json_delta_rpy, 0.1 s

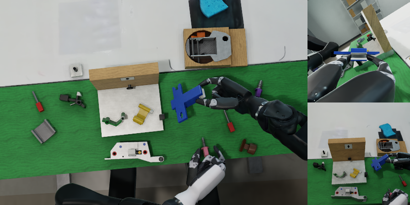R 465 -101 105, -10 99 -6, 85 5 -53, 28, tips 7 94 173, 8 141 187, -6 94 121, -25 98 124, -43 98 120. L 322 -119 53, 85 8 -52, 12 -99 6, 34, tips 4 114 163, 5 171 168, 14 113 108, 34 116 106, 51 119 104. Camera 306 23 1218, 13 -1 -99, -5 -100 0

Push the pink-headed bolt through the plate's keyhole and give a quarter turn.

{"right": {"grip": 0.00}, "left": {"position": {"x": -1.4, "y": -1.3, "z": -2.5}, "rotation": {"roll": 0.5, "pitch": -0.7, "yaw": -0.2}, "grip": 0.36}}
